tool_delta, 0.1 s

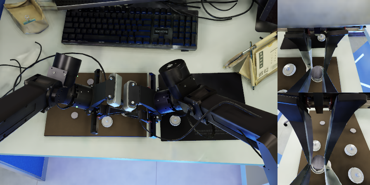R -47 783 278, -83 56 1, 2 0 100, 23. L -68 767 279, 83 56 -2, -2 -1 -100, 19. Camera 861, -3 92 39, 100 3 0

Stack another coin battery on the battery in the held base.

R500500500500500500490 L500500500500500500514
